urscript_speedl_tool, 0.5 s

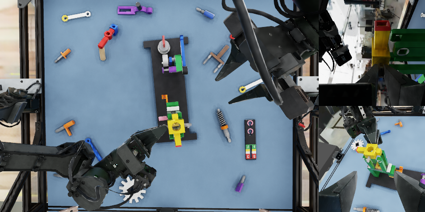R 114 372 26, -61 61 -51, -41 30 86, 45. L -9 470 -63, 80 0 60, 0 100 0, 8. Camera 697, -3 100 -2, 100 3 0

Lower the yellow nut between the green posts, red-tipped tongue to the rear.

speedl(in_tool([0.000, 0.000, 0.000, 0.00, 0.00, 0.00]), a=5) # right
rq_move(108) # right
speedl(in_tool([0.000, 0.019, 0.000, 0.00, 0.00, 0.00]), a=5) # left
rq_move(255) # left
